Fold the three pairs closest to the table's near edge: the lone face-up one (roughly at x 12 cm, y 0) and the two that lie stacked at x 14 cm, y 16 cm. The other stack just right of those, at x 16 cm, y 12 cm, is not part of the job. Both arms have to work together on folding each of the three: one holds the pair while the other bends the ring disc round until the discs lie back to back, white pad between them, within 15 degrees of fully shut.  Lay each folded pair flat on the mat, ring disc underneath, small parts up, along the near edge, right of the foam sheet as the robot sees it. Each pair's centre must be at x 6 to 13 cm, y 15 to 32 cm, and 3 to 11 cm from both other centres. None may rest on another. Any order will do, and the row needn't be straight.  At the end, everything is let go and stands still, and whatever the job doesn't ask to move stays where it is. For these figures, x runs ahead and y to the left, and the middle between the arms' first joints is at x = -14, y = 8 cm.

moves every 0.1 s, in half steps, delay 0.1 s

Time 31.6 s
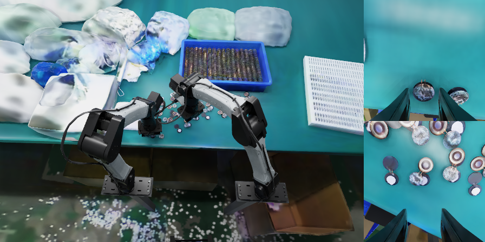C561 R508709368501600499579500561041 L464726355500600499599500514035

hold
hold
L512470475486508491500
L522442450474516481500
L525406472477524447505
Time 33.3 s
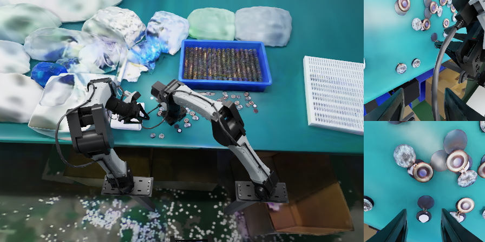C561 R490719369500600500578500562041 L458700362567574495574433498049

R506504496 L505484503503498490500
R505504498 L505486504502498492500
R504504497 L503490504
R504504497 L502494501
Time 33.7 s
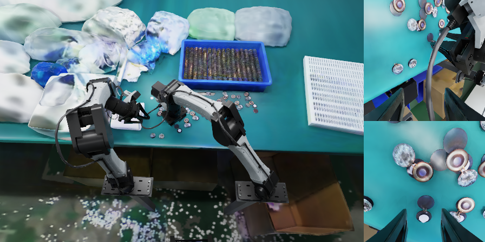C561 R490719369500600500579500562041 L459698362570571496571430497049

R504504497
R504504497
R504504497
R504502497
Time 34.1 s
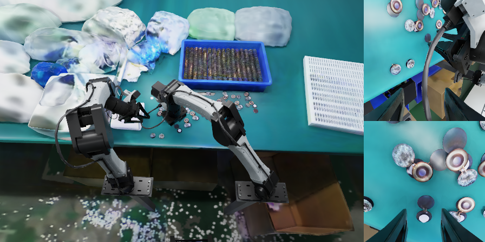C561 R490720369501600500579500561041 L459698362571571496571429498049

R504502497
R503502499
R503502499
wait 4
R502514501501510503500
R500532500502522505500
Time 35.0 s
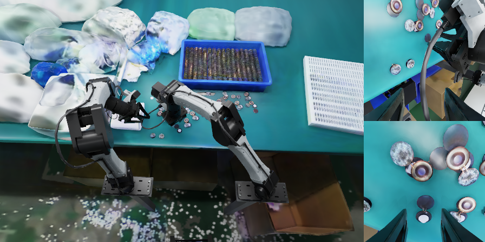C561 R491721369502600499580499561041 L459698362571571496571429498049

R500538500503520504500
R492522507507514508500
R487510509507506508500
R488516507506504505500
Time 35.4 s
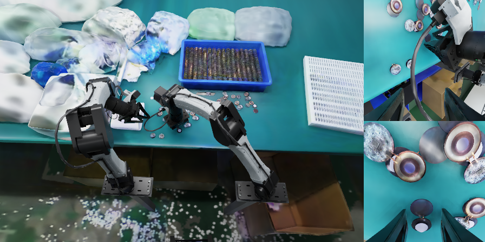C561 R493726367503600496584499554041 L459698362571571496571429498049

R488516507506502505500
R488516507506502505500
R489516508506502505500
R489516508505500504500
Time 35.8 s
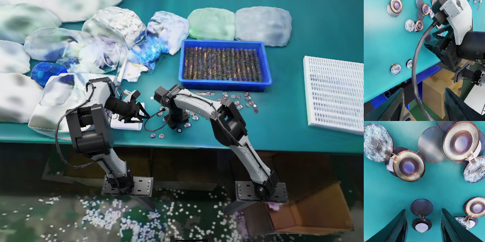C561 R493726367503600496584499554041 L459698362571571496571429498049

R489516508505500504500
R488516507505500504500
R488516507505500504500
R488516507505500504500
R488516507505500504500
R488516507505500504500
R489514508505500504500
R488514507505500504500
R488516507505500504500
R485490513505500504500
R482466518505500504500
R482466518505500504500
R488470512
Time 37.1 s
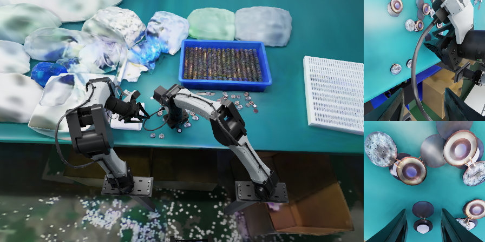C561 R491724369501600498584500554041 L459698362570571496571429498049

R498484504
R502490501
R498490504
R496490505
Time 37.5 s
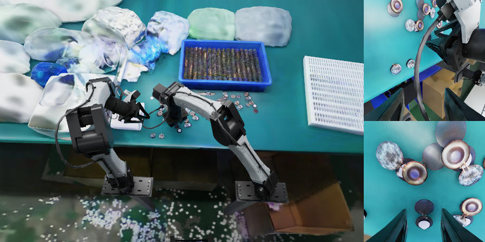C561 R491723368502600498585500553041 L459698362570571496571429498049

R496490505
R496492505
R496496503
R496496503
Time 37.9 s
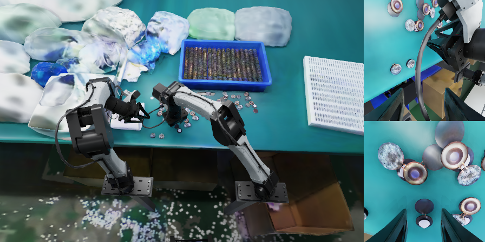C561 R491722369501600498585500553041 L459698362570571496571429498049

R498496504
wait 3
R500508500502502501500
R499516502504506502500
R501526498502506501500
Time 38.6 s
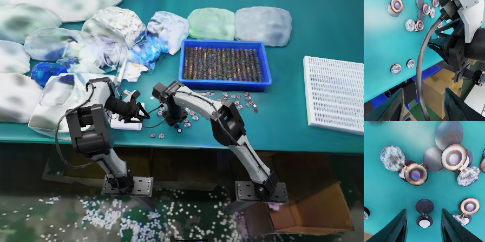C561 R491723369501600499585500553041 L459698362570571496571429498049

R501526498
R500518500
R498514499501502503500
R500510500
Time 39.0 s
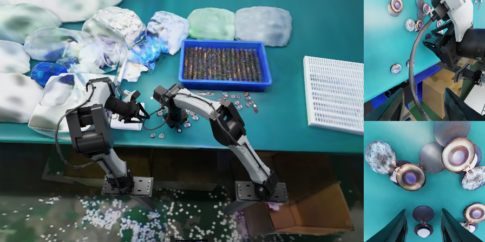C561 R492726368501600498585500552041 L459698362570571496571429498049

R501510498
R501510498
R501510498
R501510498
R501510498
R501510498
R500510500
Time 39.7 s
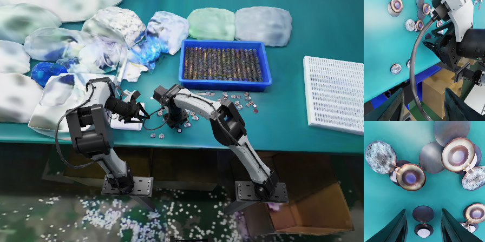C561 R492726368501600499586500552041 L459698362570571496571429498049

R501510498
R501510498
R501510498
R501510498
